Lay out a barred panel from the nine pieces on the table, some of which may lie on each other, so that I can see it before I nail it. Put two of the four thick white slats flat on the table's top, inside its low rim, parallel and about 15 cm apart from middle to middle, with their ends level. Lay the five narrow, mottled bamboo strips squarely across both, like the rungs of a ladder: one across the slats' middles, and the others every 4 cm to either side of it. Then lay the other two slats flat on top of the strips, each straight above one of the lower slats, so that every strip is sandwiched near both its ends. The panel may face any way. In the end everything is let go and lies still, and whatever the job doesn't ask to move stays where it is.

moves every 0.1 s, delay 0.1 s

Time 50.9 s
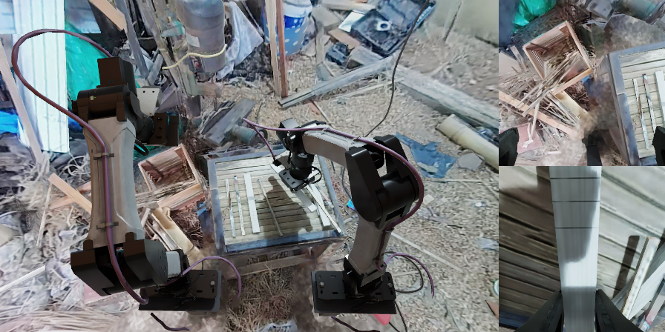C558 R533706357502600493583502555020 L442642361501589546600499498090

R506502497506532502490
R503509503506531502490
R500506508506523501490
R498506511507516501490
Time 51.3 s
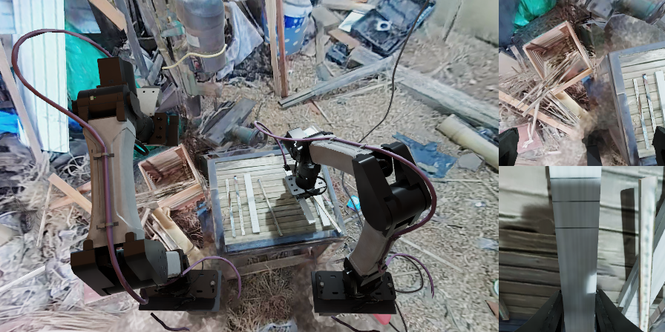C558 R537709351501600493596501529020 L442642361501589546600499498090

R497506513507510501490
R498509510505507501490
R499509509504506501490
R499508510504504500490
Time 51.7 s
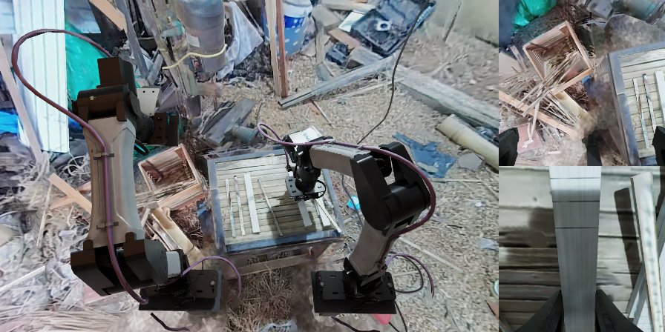C558 R537713352499600496598501518020 L442642361501589546600499498090

R499507509504503500490
R499506509503503500490
R499503508503503500490
R500502508503503500490
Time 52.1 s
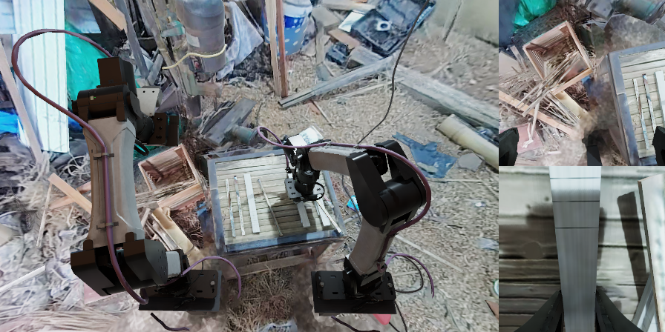C558 R537716352499600497599502517020 L442642361501589546600499498090

R500501507503502500490
R500501507503502500490
R500502507503502500490
R500500507502502500490
